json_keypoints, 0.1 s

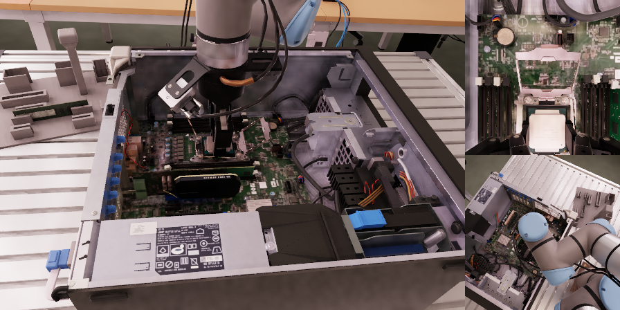R 318 -32 38, 0 1 -100, 100 1 0, 45. Camera 771 -91 474, -68 13 -72, 12 99 7
{"arm": {"points": [317.6, -32.9, 157.8, 285.2, -32.3, 37.8, 349.9, -31.9, 37.8]}}

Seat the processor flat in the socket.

{"arm": {"points": [317.7, -33.0, 157.8, 290.5, -32.2, 37.8, 344.6, -32.0, 37.7]}}
